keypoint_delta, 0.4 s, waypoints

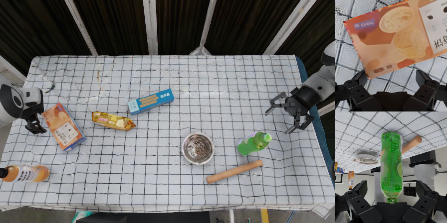R 411 695 225, -69 43 -58, 65 0 -76, 85. L -520 812 263, 5 99 -11, 34 -12 -93, 85. Camera 852, 1 93 36, 100 -1 0

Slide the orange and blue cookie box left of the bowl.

R500500500 L527509491504500497494500503
